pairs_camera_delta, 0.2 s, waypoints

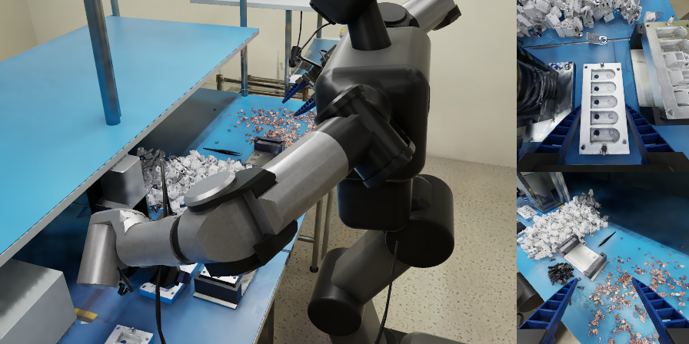R 108 -209 1480, -72 67 15, -30 -51 81, 101. L -195 228 1019, 23 36 91, 93 20 -32, 79. Camera 755, 0 -84 -54

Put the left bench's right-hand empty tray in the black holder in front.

R: position x=+0 y=+0 z=+0 rotation rx=-0.1 ry=-0.1 rz=+0.0 grip=+1 | L: position x=+3 y=-4 z=+0 rotation rx=+0.0 ry=+0.2 rz=-0.1 grip=-41
